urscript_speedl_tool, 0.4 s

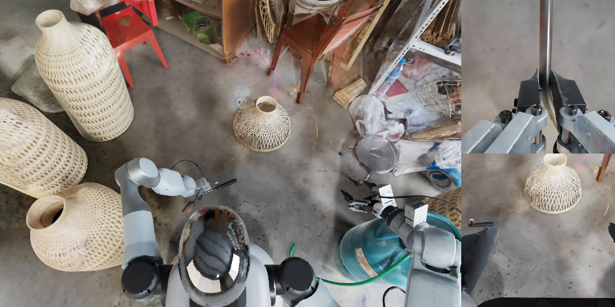R 439 832 285, -30 59 75, 93 2 36, 92. L -150 1439 436, 17 97 16, 37 8 -92, 10. Camera 1554, 1 90 44, 100 -1 0

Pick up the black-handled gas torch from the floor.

speedl(in_tool([0.000, 0.000, 0.000, 0.00, 0.00, 0.00]), a=5) # right
rq_move(0) # right
speedl(in_tool([0.042, 0.002, -0.064, 0.13, 0.28, 0.16]), a=5) # left
rq_move(255) # left
